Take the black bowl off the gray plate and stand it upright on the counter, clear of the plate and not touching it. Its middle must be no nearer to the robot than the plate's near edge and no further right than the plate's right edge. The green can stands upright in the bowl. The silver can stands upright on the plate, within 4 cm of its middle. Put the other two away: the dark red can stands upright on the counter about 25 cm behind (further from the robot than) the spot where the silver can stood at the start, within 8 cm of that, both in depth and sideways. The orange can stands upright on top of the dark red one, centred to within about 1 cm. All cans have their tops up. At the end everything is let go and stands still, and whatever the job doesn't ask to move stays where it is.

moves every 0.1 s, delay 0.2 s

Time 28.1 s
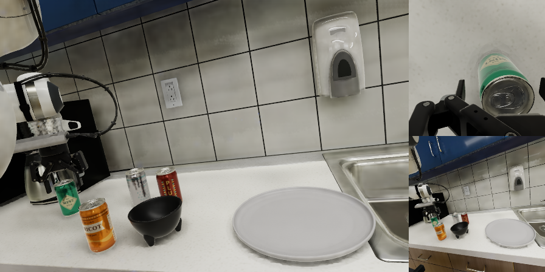C510 R382557432501600498402500479088e434439339

R499502504503501501500
R499501504503501501500
R499502504503501500500
R499502502
R500502500
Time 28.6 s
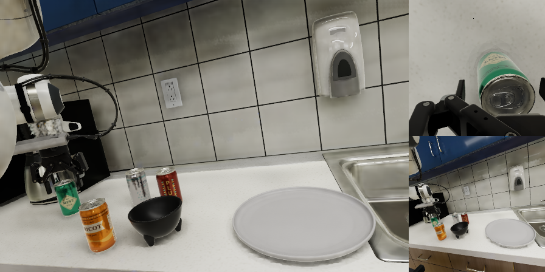C510 R382557433500600499402500479088e434440339

R500502499
R500501498
R500500498
hold
hold
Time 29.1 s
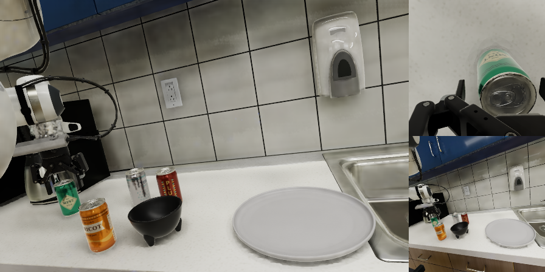C510 R381558433500600500402500480088e434440339

hold
R501498499
R501498499
R501498499
R501498499
R501498499
R501499499
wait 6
R500500500500500501460
R500500500500500501460
R500500500500500501460
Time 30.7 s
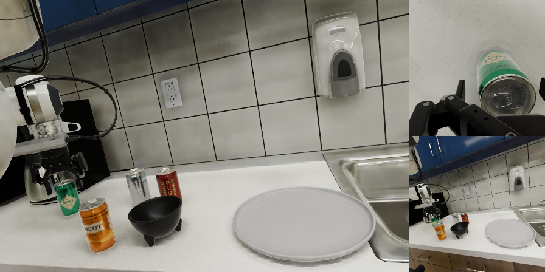C510 R382558432501600500402501480085e434439339

R500500501500500501460
R500500500500500501460
R500500500500500500460
R500493500500500500460
R500486500500500500460
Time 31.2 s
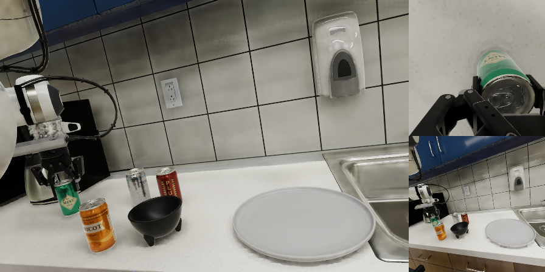C510 R382558432501600500402501480058e434439338

R506474496500501500490
R511463492500502500490
R522463483499503500490
R531466474498504500490
R538474468497504500490
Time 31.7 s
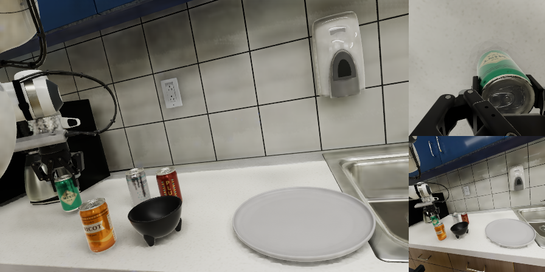C510 R384552433501600503402501482058e435436335

R540480464497504500490
R539482464497504501490
R537482465498504501490
R535481466499504501490
R534481468500504501490
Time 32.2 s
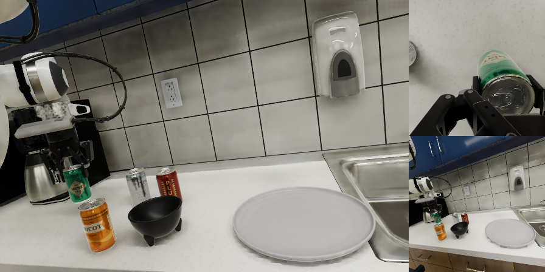C510 R399546423501600500401501489058e438428324

R534480469501504501490
R534480470501504501490
R534479470501504501490
R535478471501504501490
R535478472501505501490
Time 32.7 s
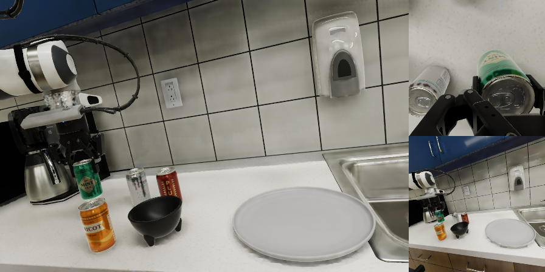C510 R412541414501600499400501496058e439422312

R535478472501505501490
R535479472501505501490
R535479471501504501490
R535479471500504501490
R535480470500504501490
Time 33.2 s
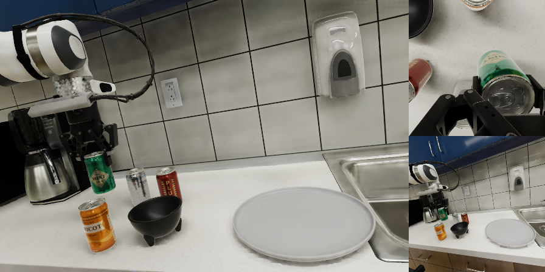C510 R427535404501600500400501505058e438418297

R535481470499504501490
R535482470499504501490
R535485470499504501490
R535487470499503501490
R535491470499503501490
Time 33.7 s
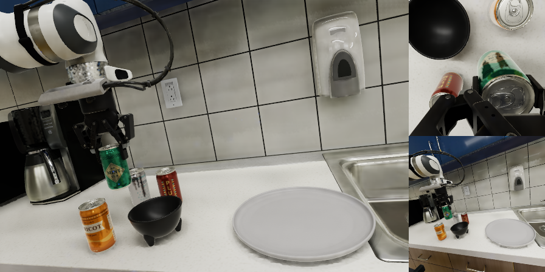C510 R442531394501600501401501513058e436416285

R533493471499503501490
R522494478
R519497482499501501490
R516499485
R515501487499500501490
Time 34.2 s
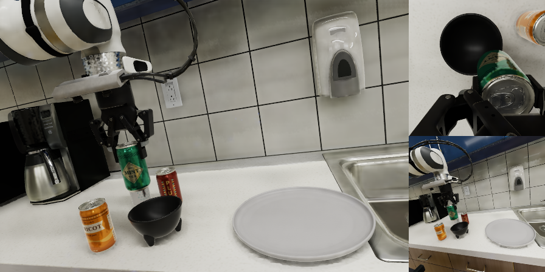C510 R455531385501600501402501519058e435417277

R514500491
R511502495
R508502499
R506503501501499500490
R505503502
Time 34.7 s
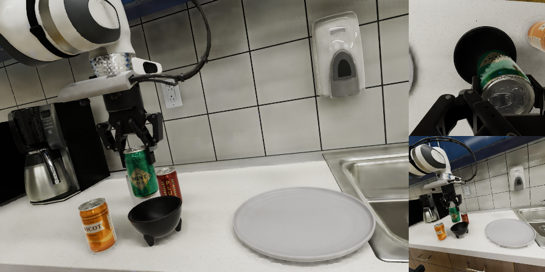C510 R460534380500600499402500521058e435417275

R505503503
R506504503
R506503504
R505501505
R504499506
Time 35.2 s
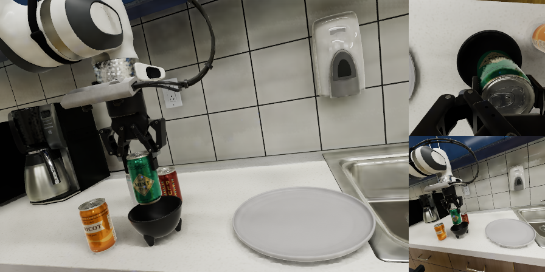C510 R461537378500600500402500522058e435417275

R503498507
R503497508
R502497508
R501497507
R500498506
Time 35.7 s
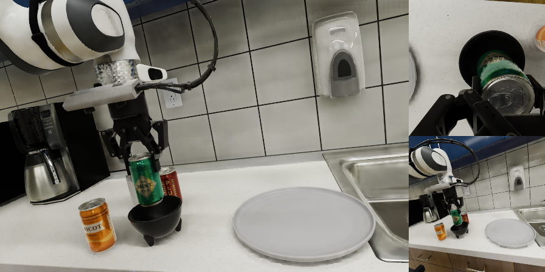C510 R462537378500600501402500521058e435417275

R499499504
R498500502
R498500500
R498500499
R499499498
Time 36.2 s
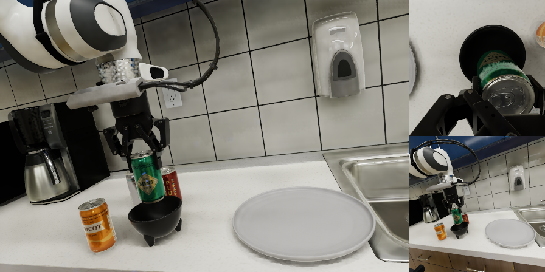C510 R462537380500600501402500520058e436417276

R499499498
R499499498
R499499498
R499499498
R499499498
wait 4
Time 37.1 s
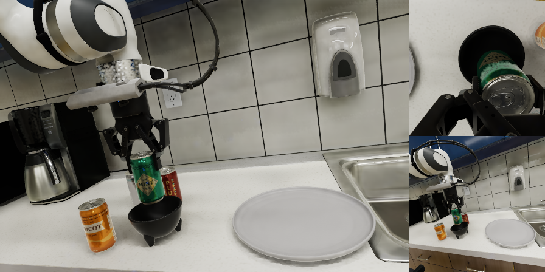C510 R462537380500600500402500520058e436417277

R501510500
R501521500
R502522500
R502528501
R503529502
R503526502
R502524502
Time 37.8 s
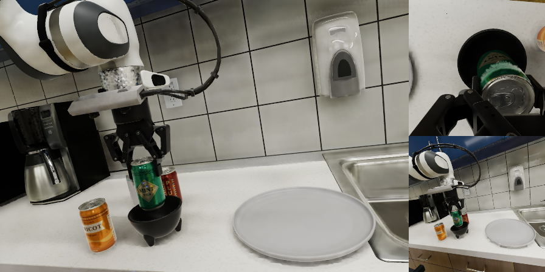C510 R462542379499600499402500520058e437416280

R502522502
R502519502
R502518502
R503518502
R503515502
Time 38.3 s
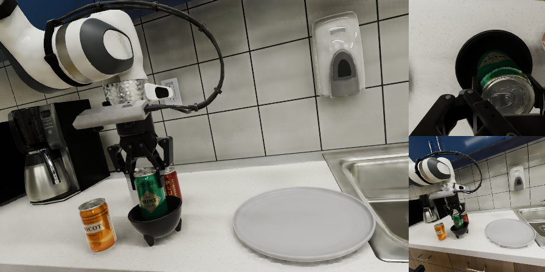C510 R462547379499600499402499520058e438416284

R503514501
R503514501
R502512500
R502511499
R502509499
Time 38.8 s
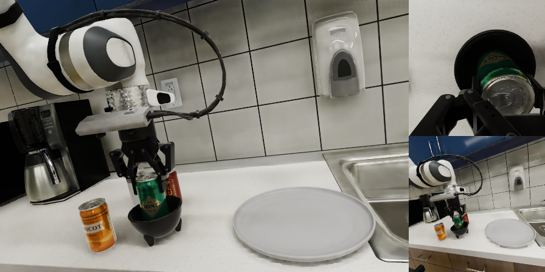C510 R462550379499600499402499520058e439416286

R502508500
R502508500
R503508500
R502507500
R502505500
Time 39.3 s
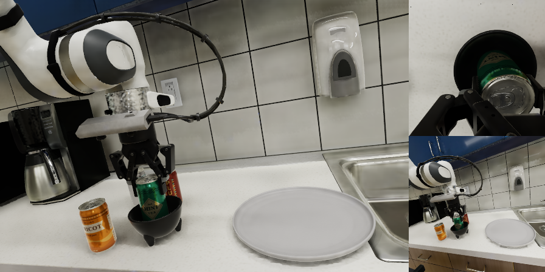C510 R462551379499600500402499520058e439416287

R502502500
hold
hold
hold
hold
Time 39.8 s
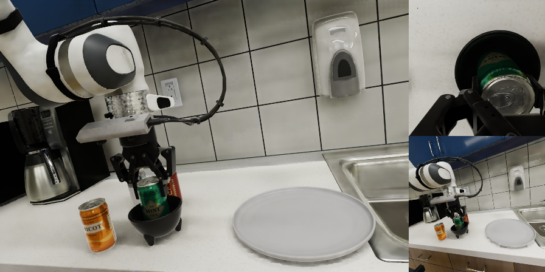C510 R462552379500600501402500520058e440416287

R500501499499500500530
R500500499499500500530
R500500499500500500530
R500499499500500500522
R500488500500500500512
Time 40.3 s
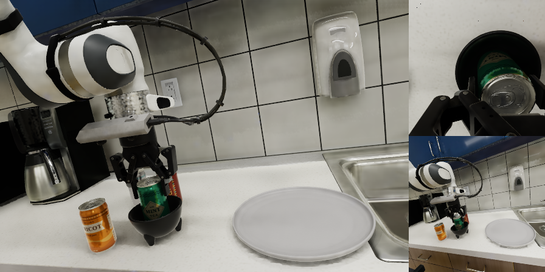C510 R462552379501600500402500520075e439416287

R500477500
R498457503
R496438505499498500500
R490442515499497501500
R484454524500495501500
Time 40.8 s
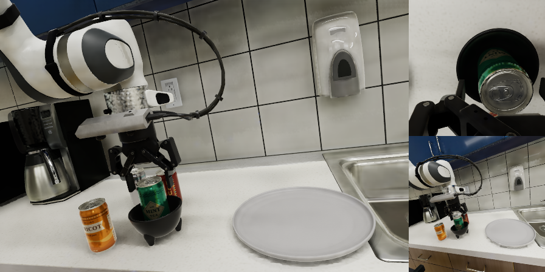C510 R463548380501600501402501520088e439416285

R478476531499494501500
R474492535498493502500
R473502538497493502500
R473506542496493502500
R474506544497493502500
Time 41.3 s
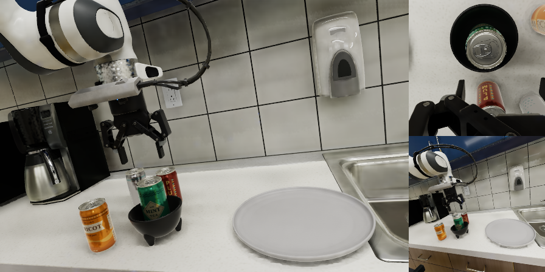C510 R459535389502600503401502515088e437416283

R475506546497494502500
R475506547498494502500
R475506547498494502500
R475506547498494501500
R475506546498494501500
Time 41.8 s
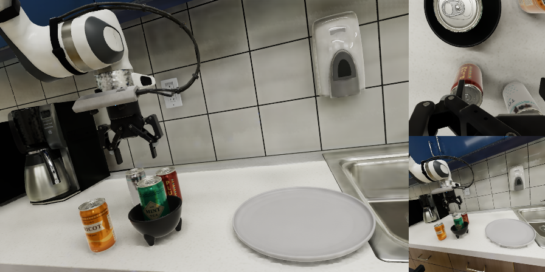C510 R450538404501600502400501507088e441418297

R481504535498495501500
R483503532498496501500
R485502528498497501500
R485500526498497501500
R486500521497498501500
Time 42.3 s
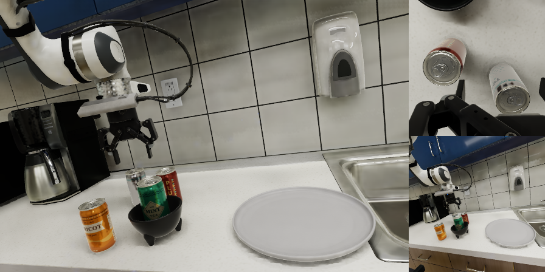C510 R445541417501600503400501501088e444421309

R487500517497498500500
R489501514497498500500
R489501512497499500500
R490500510497499500500
R491500510497499500500
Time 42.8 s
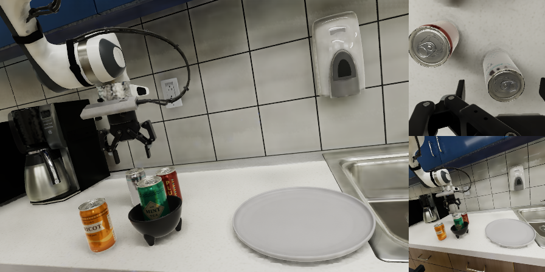C510 R442542423501600503400501499088e445423315

R491500509497499500500
R491500508497499500500
R492499506497499500500
R493498503497500500500
R494497502497500500500
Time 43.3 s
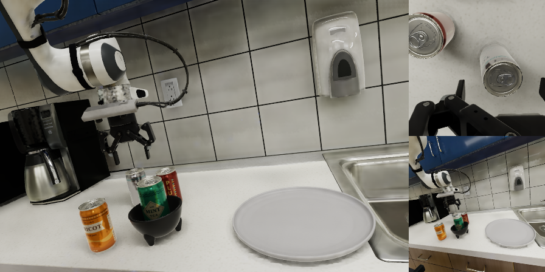C510 R440544426500600503400500498088e446424318

R495496500497500500500
R495496500497499500500
R495496500497499500500
R495496500
R497498501
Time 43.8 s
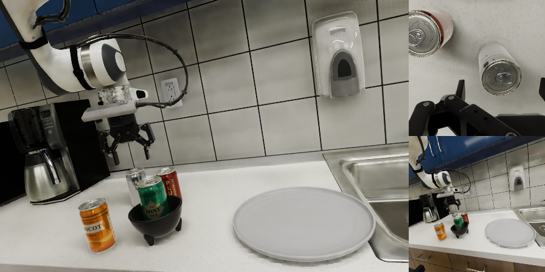C510 R439543427500600502400500498088e446425319

hold
hold
R502501500
hold
hold
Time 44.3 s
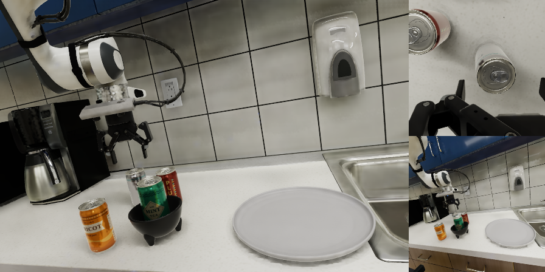C510 R438543427500600500400500498088e446425319

hold
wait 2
R500509500
R500519500
R500526501
R501529502
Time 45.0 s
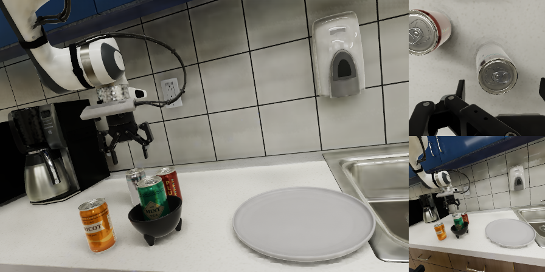C510 R439544427500600499400500498088e446426321

R501528503
R501522503
R501517503
R501513502
R501512502
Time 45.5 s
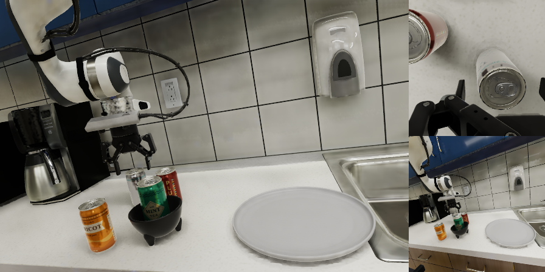C510 R439553427500600498400499498088e447428325

R501512502
R501513502
R501513501
R501510501
R500507501
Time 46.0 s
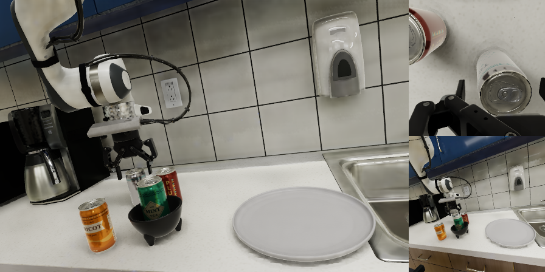C510 R439556427500600498400500498088e447429327

R500504501
R500503501
R501502501
R501502501
R501502499
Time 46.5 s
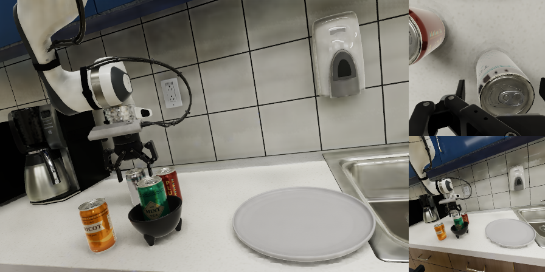C510 R439557428500600498400500498088e448430327

R501502498
R501500498
R501499498
R501498499
R501497499
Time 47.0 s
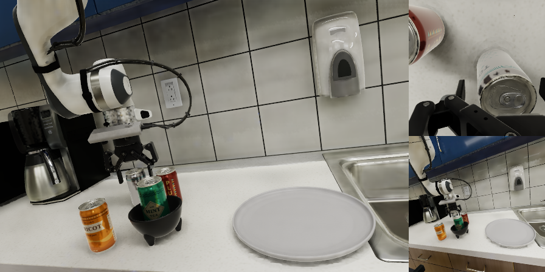C510 R439558428500600500400500498088e448430327

R501497499
R501498499
R500498499
hold
hold
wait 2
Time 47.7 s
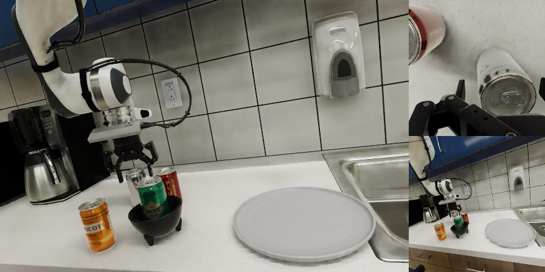C510 R439558428500600501400500498088e447430327

hold
R500500499499500500460
R500500499499500500460
R500500499499500500460
R500500499499500500460
R500500499499500500460
R500500499499500500460
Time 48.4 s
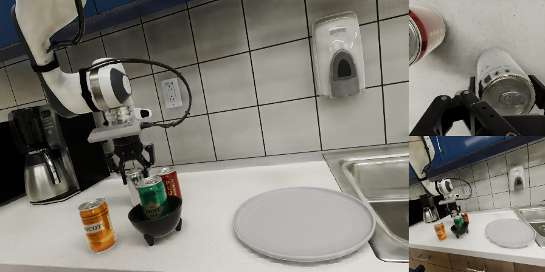C510 R439558428500600501400500498058e447429327

R500494499499500500460
R500487499499500500460
R508477503500501500490
R516468508501503500490
R527469513501505501490
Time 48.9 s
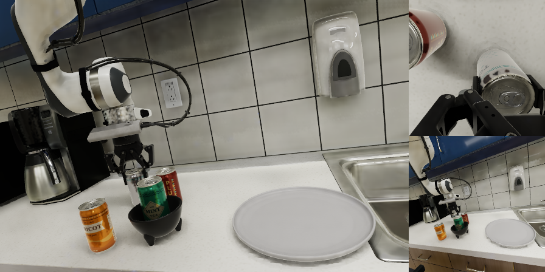C510 R439557427501600499400501498058e448429326

R536473516501506501490
R540482518501507502490
R542488519500507502490
R541493520500507503490
R540497522500507503490
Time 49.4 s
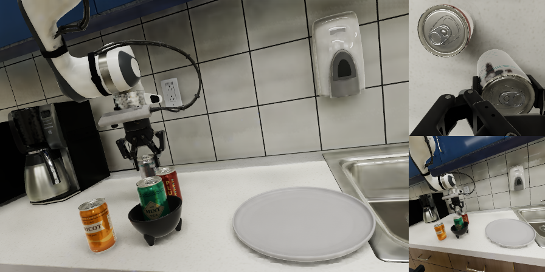C510 R453548429503600500400503507058e450428324

R540499521500507504490
R541501519500507504490
R541501513501508504490
R542500508501508503490
R540500500501508503490
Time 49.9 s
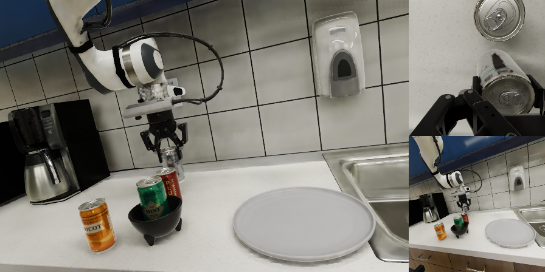C510 R470547432503600499402503518058e454429325

R539499495501508503490
R536498489501508503490
R535498483501508503490
R532497477501508503490
R530496472502509503490
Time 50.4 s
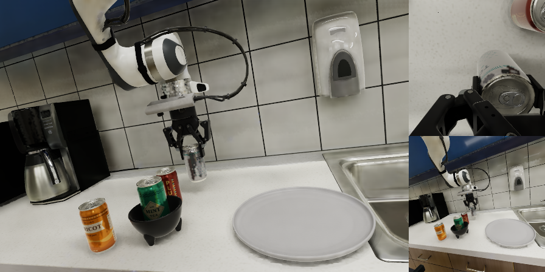C510 R486548429503600499405503530058e458430325

R527495468502509503490
R525494466503509502490
R524494465503508502490
R523494465504508501490
R523494466505509501490
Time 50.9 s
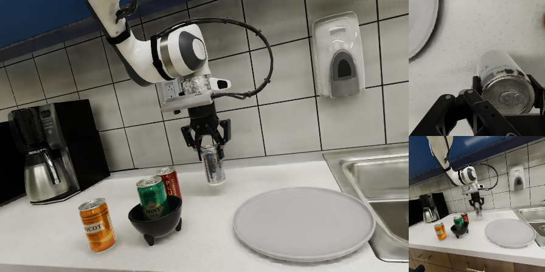C510 R498548418502600496409503541058e460428320

R524494466505509501490
R524495466505509501490
R525495467505509501490
R525495468505508500490
R526495468505508500490
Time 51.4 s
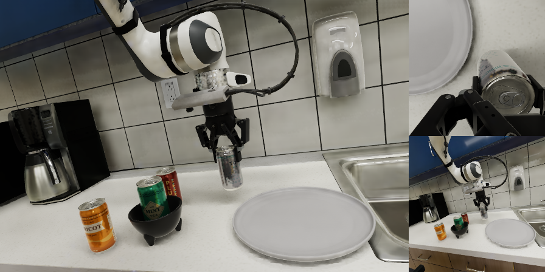C510 R509548401501600496416503554058e459424313

R526495468505508500490
R526494469505508500490
R527494469505508500490
R527494469505507500490
R528495470505507500490
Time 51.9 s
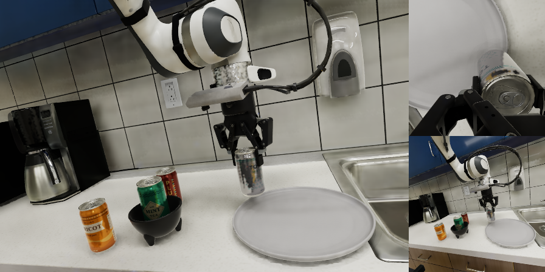C510 R520547387501600496423503564058e459422307

R528496470505506500490
R528500472505506500490
R526503475505505499490
R520504484505504499490
R515508490505502499490
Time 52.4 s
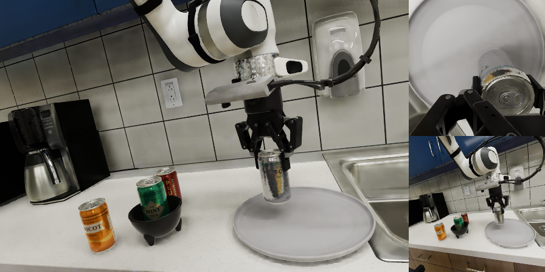C510 R529548375500600496429503571058e460421303

R511510495504501499490
R509511499504500499490
R509512502504500500490
R509513505504499499490
R509513506504499499490
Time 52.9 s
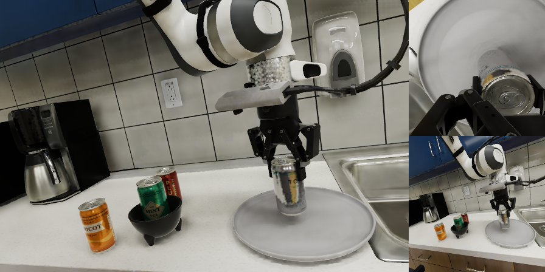C510 R533551368500600496432503574058e461421302

R508510507504499499490
R507509507504499499490
R507509507504499499490
R507507507504499499490
R507507507504499500490
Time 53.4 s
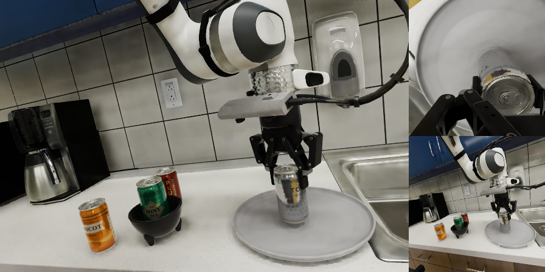C510 R533555368500600496433503574058e462422303

R507507508504499500490
R508506508504499499490
R508504508504498499490
R508504508504498499490
R508504507504499499490
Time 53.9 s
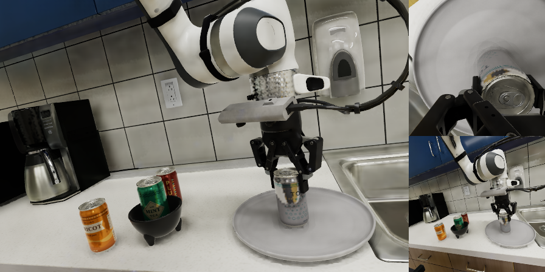C510 R533556368500600497433502574058e463422304

R508504507504499499490
R507504507504499499490
R506503505
R504503503
R503503503
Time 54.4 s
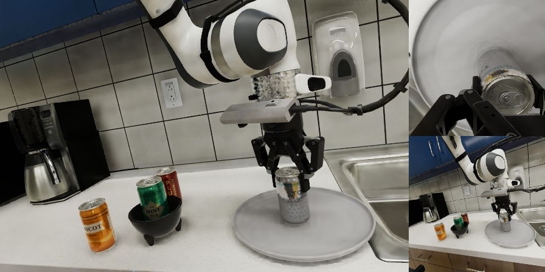C510 R534556369500600499432501573058e463422304

R502503502
R501503501
R501503501
R500503501
R500503501499500501530
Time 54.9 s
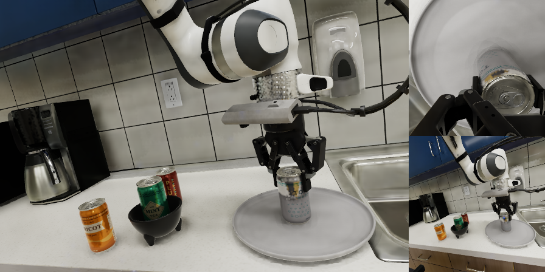C510 R535556370501600500432500573058e464422305

R500502501499500501530
R500502501499500501530
R501499501500500500522
R502484502500500500512
R501470502
